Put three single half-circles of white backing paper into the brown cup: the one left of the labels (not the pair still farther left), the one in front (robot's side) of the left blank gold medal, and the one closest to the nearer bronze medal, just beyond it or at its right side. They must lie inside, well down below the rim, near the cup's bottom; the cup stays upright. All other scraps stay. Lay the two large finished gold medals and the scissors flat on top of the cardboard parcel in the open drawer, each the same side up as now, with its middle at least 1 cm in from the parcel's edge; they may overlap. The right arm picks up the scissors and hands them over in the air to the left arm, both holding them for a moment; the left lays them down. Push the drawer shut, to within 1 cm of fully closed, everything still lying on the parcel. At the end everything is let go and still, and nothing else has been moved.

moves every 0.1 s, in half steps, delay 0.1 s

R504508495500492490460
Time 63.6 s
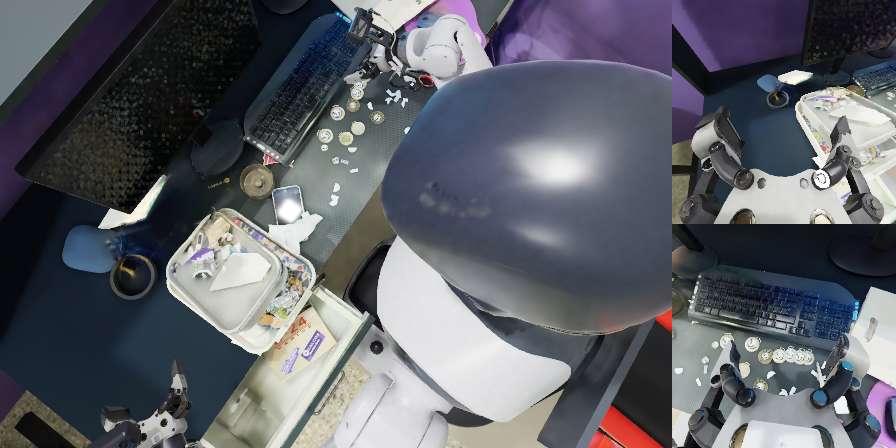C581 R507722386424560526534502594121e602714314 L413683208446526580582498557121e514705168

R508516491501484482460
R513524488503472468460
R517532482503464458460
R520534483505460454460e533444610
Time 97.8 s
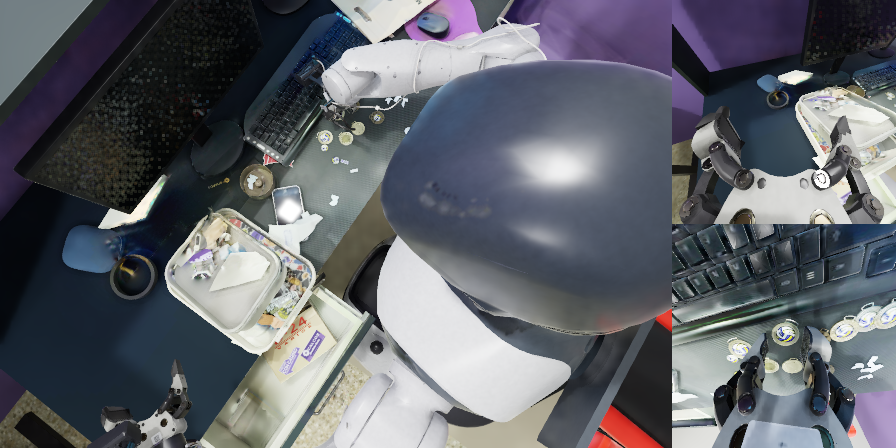C581 R499752364488598514573499569046e584682360 L413683208446526580582498557121e514705168

R502508496499500498484
R500506497499500498484
R500506497500500500489
R503506498500500500494e501494504
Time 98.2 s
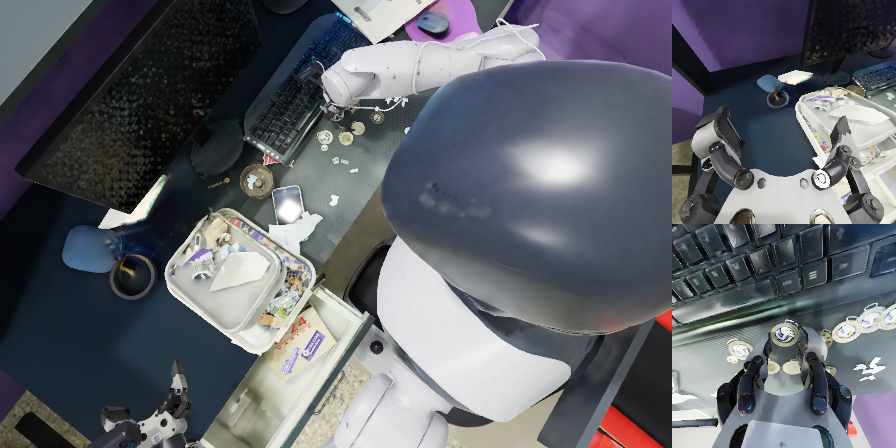C581 R499752364488598513573499569035e584683360 L413683208446526580582498557121e514705168

R503506498499500498495e501492504
R505506496499500498495
R505506496499500498505
R505504496
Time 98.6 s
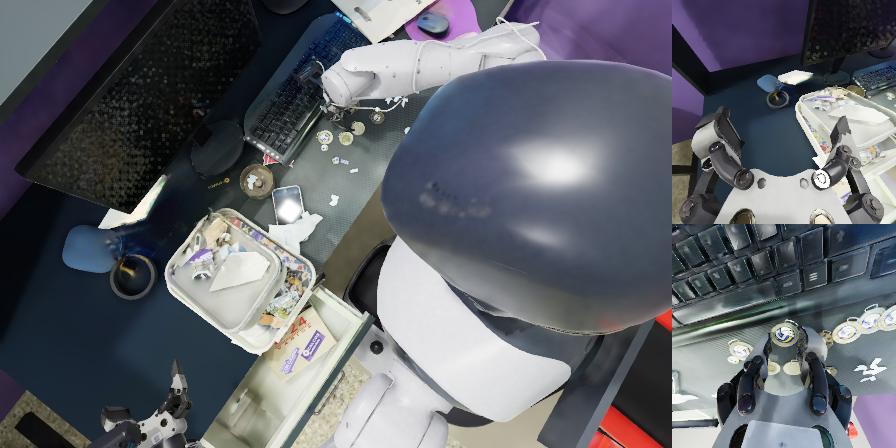C581 R499752364488598513573500568035e585682360 L413683208446526580582498557121e514705168

R505504496
R505506496
R505484486498486501500
R506462478498474504500
R506448455500462510500
R505444436500454513500
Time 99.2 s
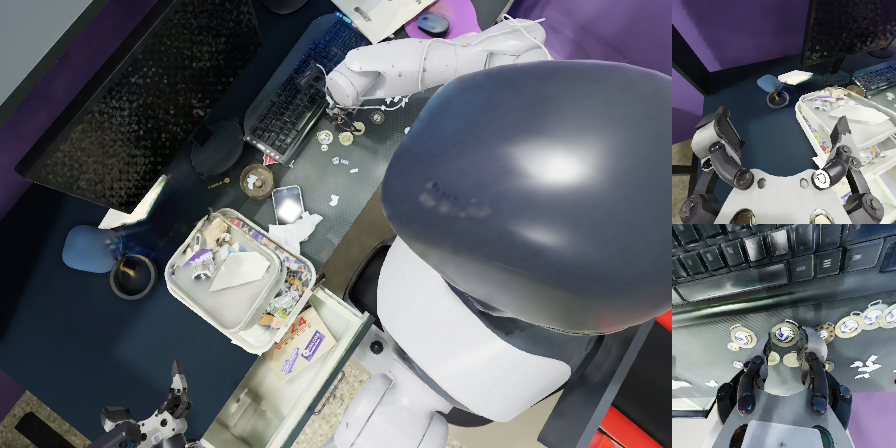C581 R500748360485598510563502577035e587680361 L413683208446526580582498557121e514705168

R512464403498446514500
R516480388499444516500
R522492373498442514500
R521494372498442514500
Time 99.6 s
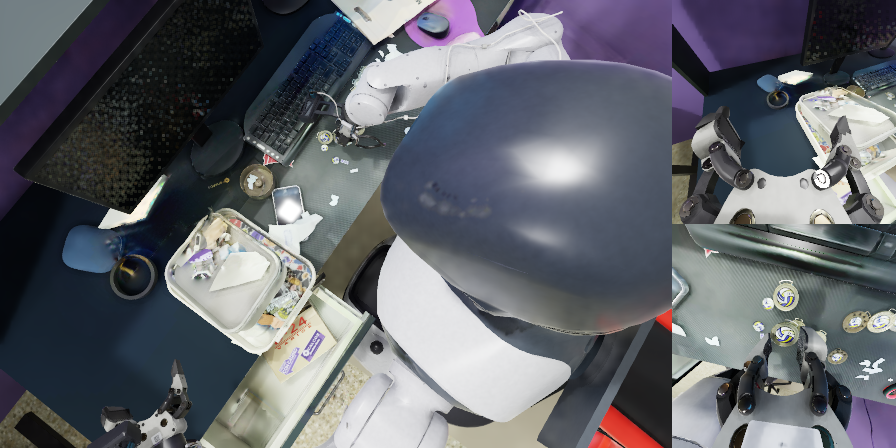C581 R502742340473596502529507595035e594678362 L413683208446526580582498557121e514705168

R520494373498440514500
R520494373497440512500
R518494371497442512500
R519492368498442514500
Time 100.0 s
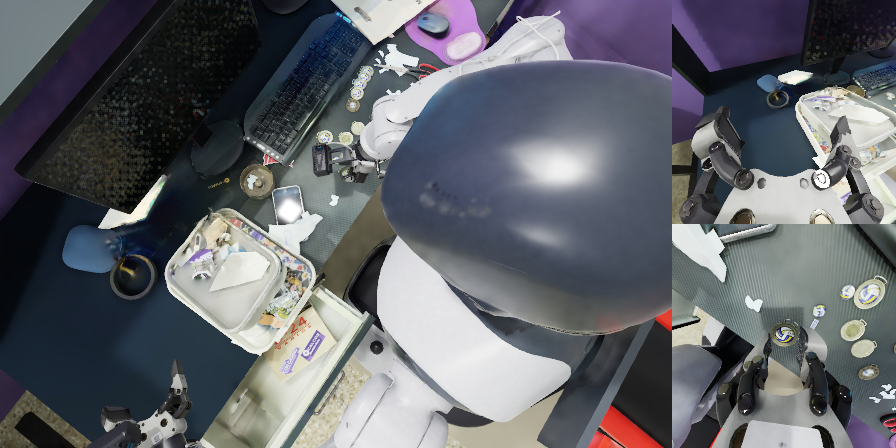C581 R506741315466593488487508599035e596679361 L413683208446526580582498557121e514705168

R518496367496440515500
R516498365496438515500
R509510368497440512500
R500520367495440514500
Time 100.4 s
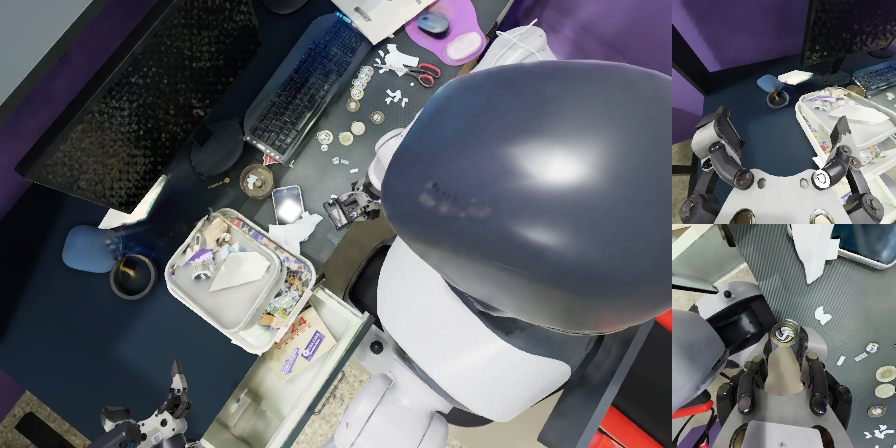C581 R510742286467590470441505581035e588685358 L413683208446526580582498557121e514705168

R491528372496440515500
R491532372498440514500
R477524372497458510500e421554434
R467518372496478505500e420558420
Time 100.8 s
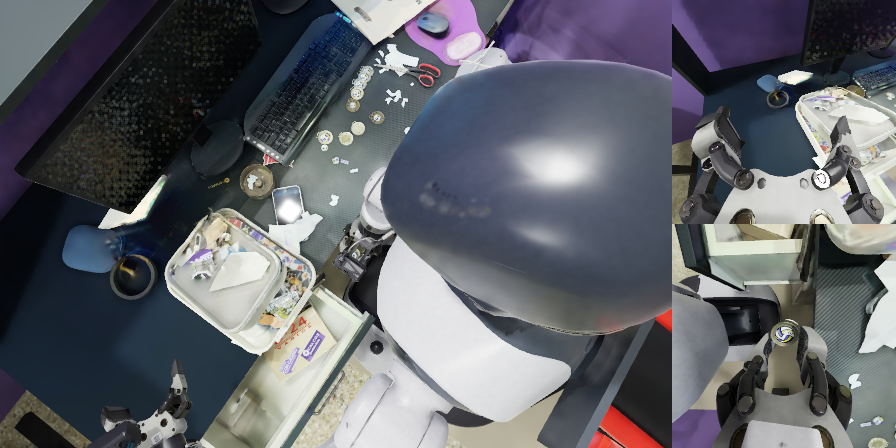C581 R508748265472587459417500556035e576693351 L413683208446526580582498557121e514705168

R459508368497490502500
R456504371
R451500372
R451502372
